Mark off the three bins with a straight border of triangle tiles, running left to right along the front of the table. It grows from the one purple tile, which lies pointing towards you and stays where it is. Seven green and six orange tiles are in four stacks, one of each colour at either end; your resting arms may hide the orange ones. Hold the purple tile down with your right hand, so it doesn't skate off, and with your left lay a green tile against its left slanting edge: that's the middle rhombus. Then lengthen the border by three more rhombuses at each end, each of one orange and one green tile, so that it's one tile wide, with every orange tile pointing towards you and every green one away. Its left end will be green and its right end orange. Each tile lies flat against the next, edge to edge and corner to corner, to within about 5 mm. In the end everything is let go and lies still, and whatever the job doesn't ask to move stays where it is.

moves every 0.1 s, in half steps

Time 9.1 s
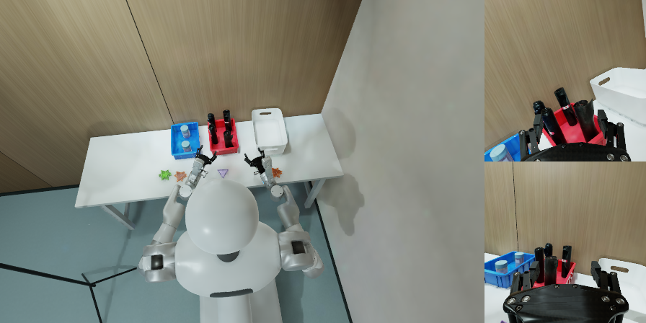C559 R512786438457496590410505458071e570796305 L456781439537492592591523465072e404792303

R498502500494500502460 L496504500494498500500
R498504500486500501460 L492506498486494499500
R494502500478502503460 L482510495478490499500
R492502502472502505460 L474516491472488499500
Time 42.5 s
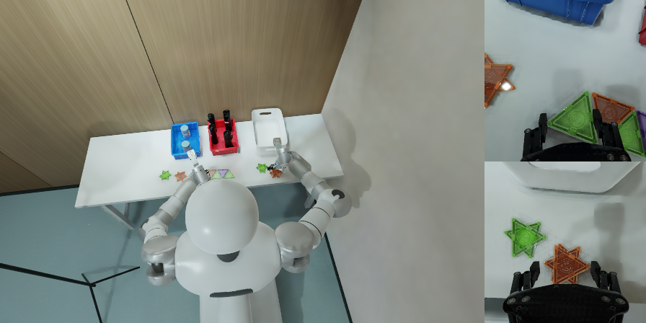C559 R549836440495595530401500485070e588750354 L436840433482587547588492547060e407777333

R516498503500504500500e506486502 L510504499
R514502503 L508508498
R512510501 L504514500
R510514501 L506514500
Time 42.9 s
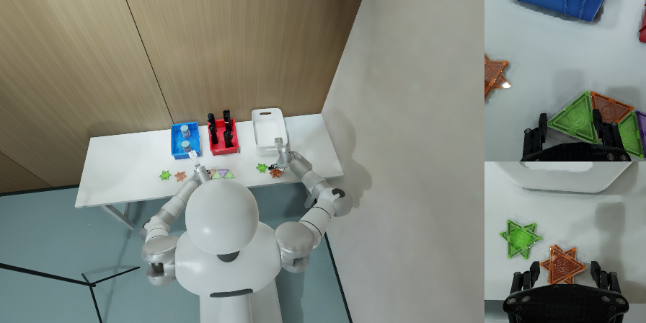C559 R550837441496595531401500486070e588749354 L438842432482586547588493548060e408778334

R506510498 L504508500
R502506498
hold
hold
R500524498 L502506500502500496500
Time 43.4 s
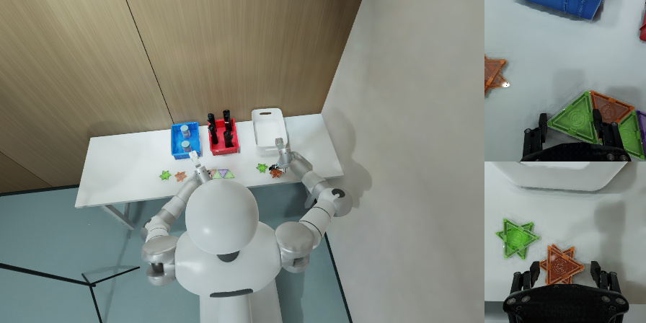C559 R551838441496595531401500486070e588750354 L438843433482586547588492548060e409778334

R500546498 L504514500504500494500
R500540494 L500514498
R502524496 L502508498
R502510500500500500484 L500504500500500500514
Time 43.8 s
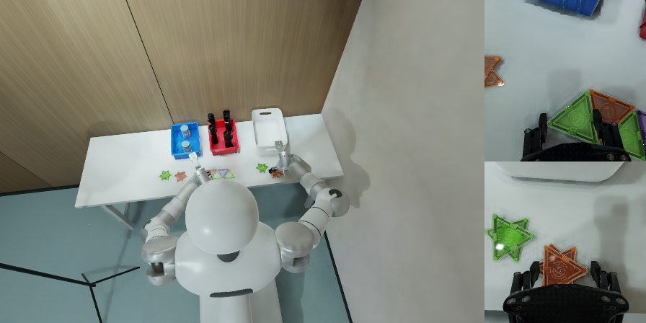C559 R551844441496595530401500486068e587752354 L439845432484586548587490547061e408779333

R500506498500500500484 L500502500500500500512
R500502498500500500489 L500500500500500500509
hold
hold
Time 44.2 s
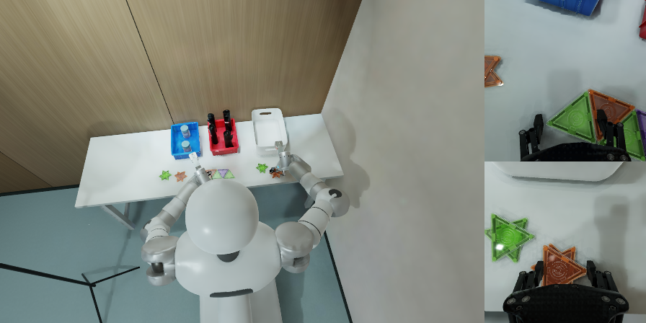C559 R551844441496595531401500486059e587752354 L439845433484586548587490547071e408779333

hold
R500502498500500500506
R500494498 L500492500
R500488498 L500484500
R488480503500496500500 L494468502498496500500
R476474507500492502500 L484454503498492500500
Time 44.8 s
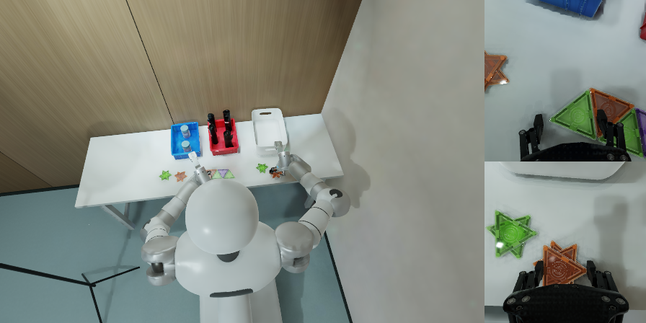C559 R550843440495595529401500485059e587751355 L438842432483587547586491550071e408778333

R449476509500488504500 L474458509498490500500
R429484510502486504500 L464472508498488502500
R435488509502486502500 L466480508498490502500
R440492507500488502500 L466488508498490500500
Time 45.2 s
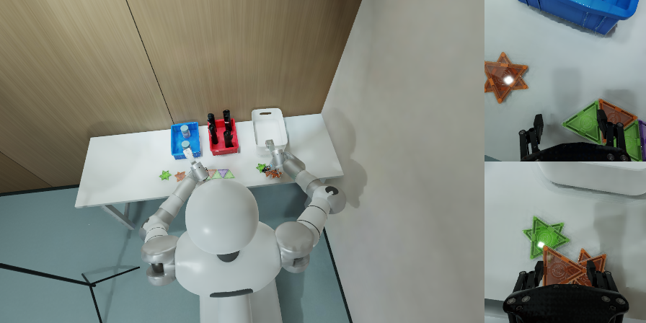C559 R538841440491595529403498475059e582751357 L432837433479587544583492556071e407776335

R433494511500488502500 L460494508498490500500
R425494510500486502500 L456496506496488500500e485482511
R456494508500492502500 L472496505498492500500e487482511
R456494508502494502500 L470492508500492502500
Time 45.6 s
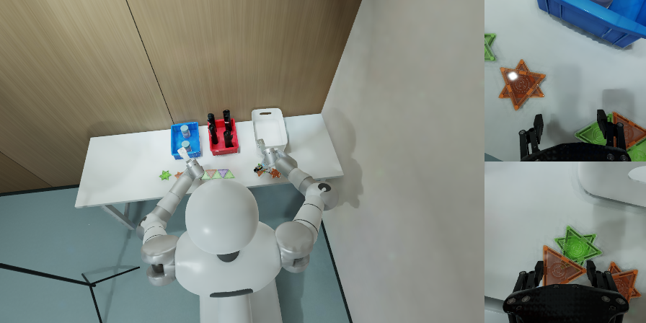C559 R526840441487595527405496468059e576752361 L425836434476588540579493561071e405774336

R443496509502490500500 L466498506498490502500
R421494508500486502500 L456496508496488502500
R454494508500492502500 L472496505498494500500
R455494510500492502500 L474494507498494500500
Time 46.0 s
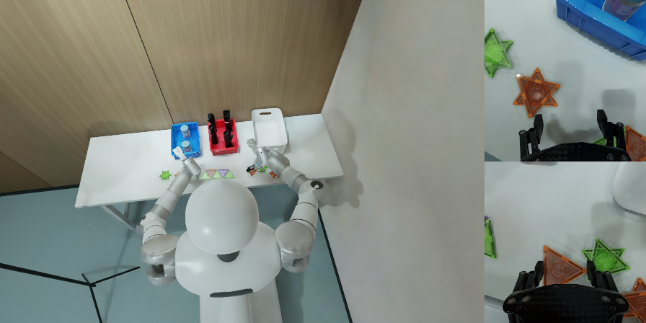C559 R515841442484595526408495461059e569752364 L418837434473589537575496566071e405773337

R443496509500490500500e455486520 L466498506498490500500
R421494508500488502500e443486521 L458496508498488502500
R455492510502492502500 L476496505498492500500e491482512
R461496510502492500500 L478494505498494500500e489480511
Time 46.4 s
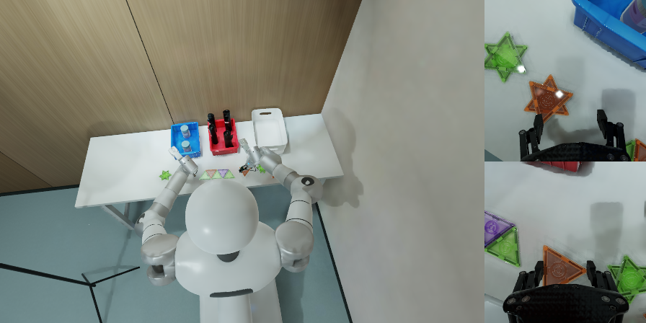C559 R503841443481595524411494455059e560751367 L413837435471590533571497571071e404771339

R455500510502492500500 L468494508498492502500
R446498505500490502500 L470496506498492502500
R462498508500492502500 L480496505500494500500
R474496509 L486496503500496500500
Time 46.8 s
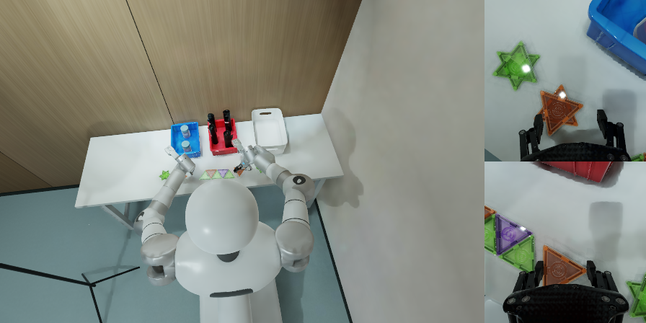C559 R495841443479595522414493450059e552751368 L408837435468590531568499574071e404769340

R478498507502496500500 L486496503498494500500
R480500507502494500500 L488496505498494500500
R484500507 L492496506e493484510
R486500507500498500500 L494496504500496500500e492484508
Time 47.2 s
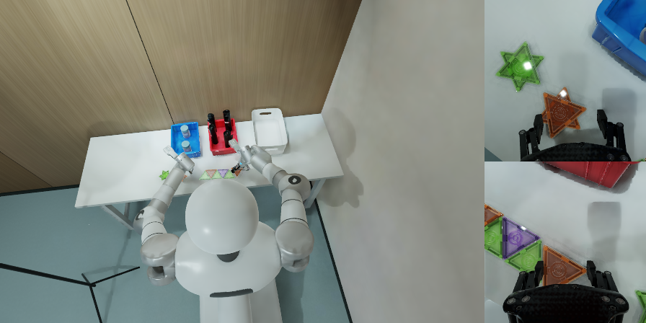C559 R491842443478595522415493447059e548751369 L406837436467590528565500576071e404767341

R490498505 L488494503
R494502506 L494502502
R496506506 L496510502
R496510504e490494501 L494512502
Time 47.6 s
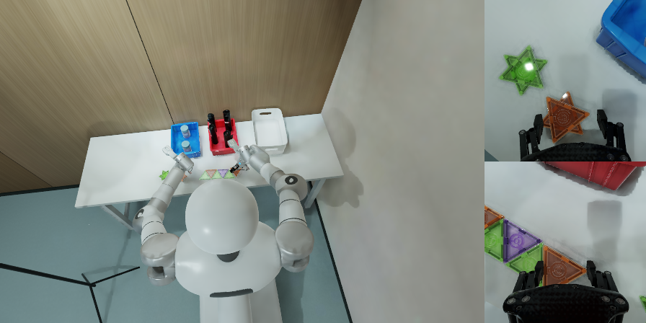C559 R490844444478595521416492447059e545751369 L404838436467590528564500577071e404766342

R498506502e494492502 L498506502
R502496506
R498492506
R498494504
R498494506
R498494506
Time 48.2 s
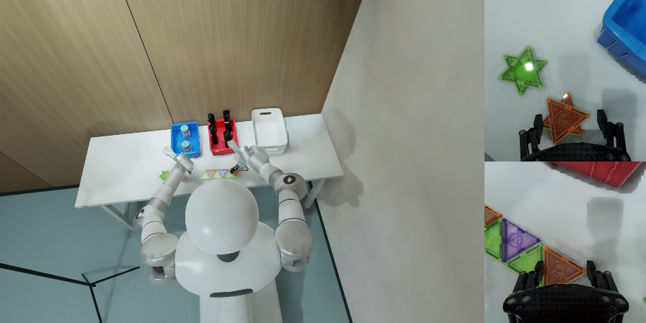C559 R490845444478595522416493447059e544750369 L404838436466590528564500577071e404766342

R500496504
hold
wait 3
R496506500 L500520500
R494512500 L500542500
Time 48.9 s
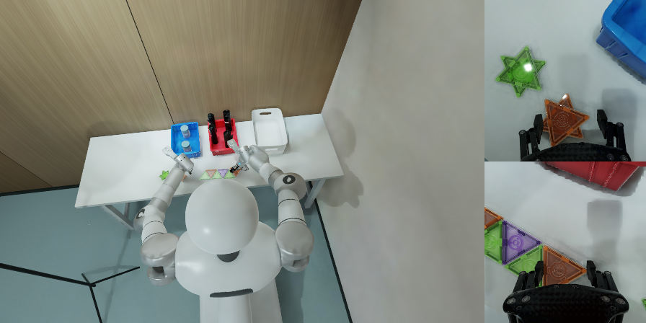C559 R489844444478595522416493447059e544750369 L404840437467590529564499576071e405767342

R494514498 L500538494
R496514498 L500526494
R498508498500498500514 L500512498500500500484
R500504498500498500512 L500506496500500500484
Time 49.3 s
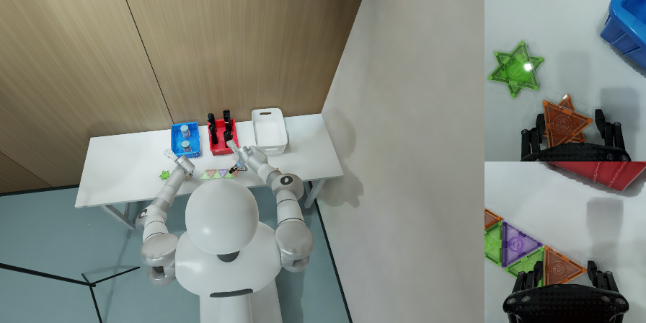C559 R488846444478595522416493446065e542751368 L404845436466590529564500576063e406767343

R502504498500500500509 L500502498500500500490
R504504498
R502504498
hold
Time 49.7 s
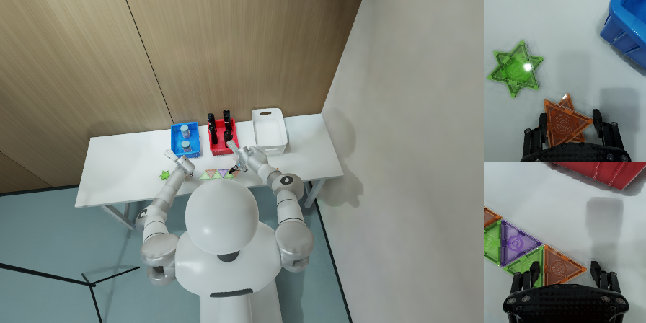C559 R488846444478595522416493446070e542751368 L404845436467590529565500576060e406767342

L498502498500500500506
R498492498 L498494498
R498484498 L498488498
R514466503500492500500 L510478503500506498500
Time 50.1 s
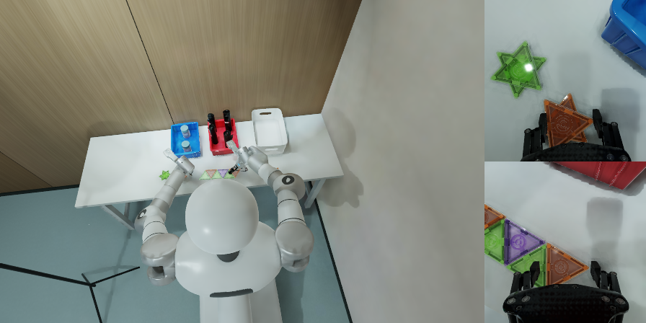C559 R488845443477595521417492445070e544750369 L404843436467590529565500576060e405767342

R528454505502484498500 L520472505500510496500
R556460511504476496500 L534476508502514496500
R568474508504472498500 L546482510504518496500
R568482510504478496500 L544488508502518496500e490490501
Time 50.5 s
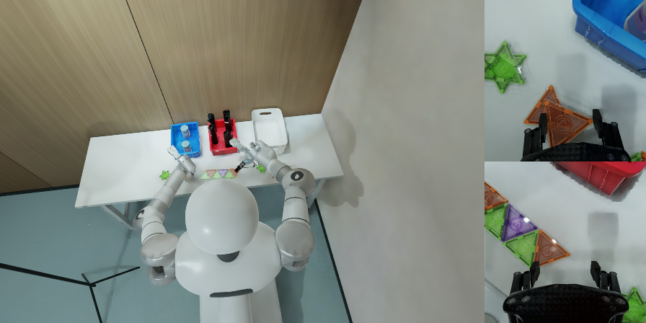C559 R498838444475595519427494432070e553744370 L412840437472590533573497569060e404767341

R568490508504478496500 L544496504502516498500e494490504
R570494508504476496500 L544492510504516500500
R582498508502476496500 L554494511502518496500
R550496507502486498500 L534494508502512498500
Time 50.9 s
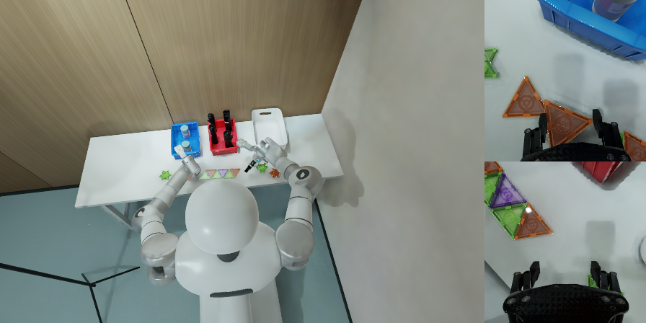C559 R511837445473595516440496420070e559740370 L420839438477590537580495560060e403766342

R552496509502488496500 L532496508502510498500
R552498505502482496500 L538500508502512498500
R560498509504484496500 L538500508502512498500
R548498509502486498500 L530500508502510498500
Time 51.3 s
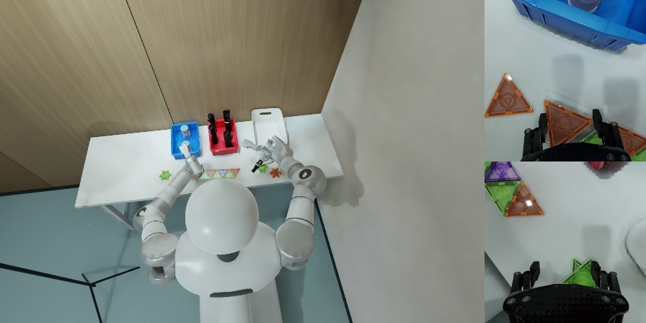C559 R520837445472595514450498413070e562738370 L426840439481590540584494554060e405766342

R536498506502490498500 L522498505502508498500
R528498505502492498500 L518500505500508498500
R524498503502490498500 L516502505500508500500
R524498505502492498500 L514502505502506500500
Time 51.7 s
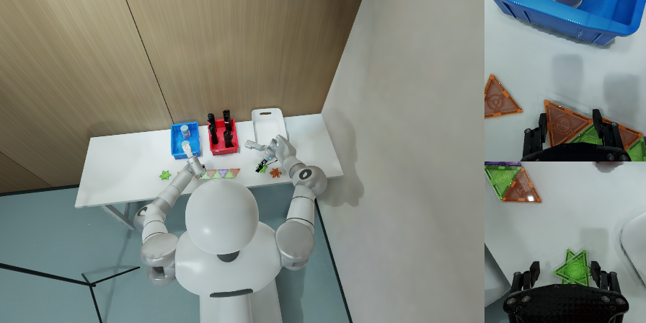C559 R524838446472595513457499410070e563738369 L430841440484590541587493549060e405766343

R522498503502494498500 L514502503502506498500
R516498505 L508502500
R510504503 L504508500
R506510502 L504512500
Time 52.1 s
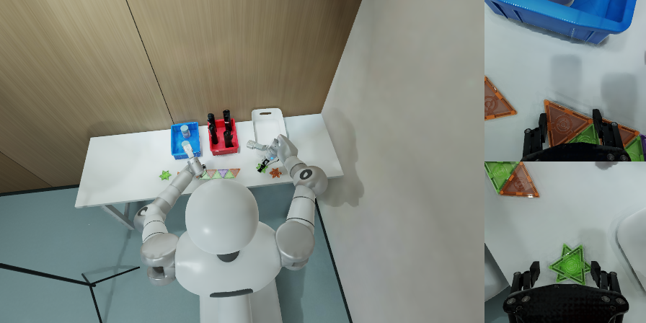C559 R527838446472595513459500409070e564738369 L431842441486590542588492547060e406767343

R506514500 L504514500
R504510500 L504508500
R502504500
hold
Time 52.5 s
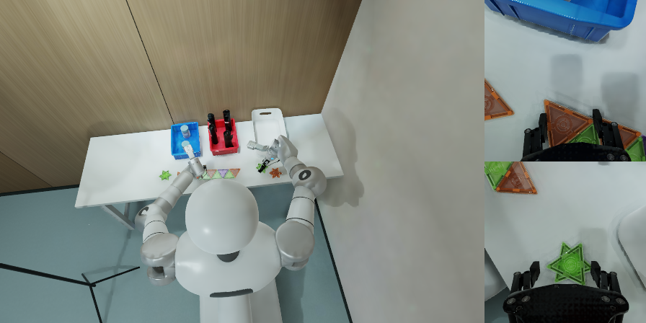C559 R527839446472595513458500409070e563740369 L432843441486590542588492547060e407767343

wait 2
R500522498 L502506500500498500500
R500544498 L502514502500496500500
R502540498 L504512500
R502524498 L506508498
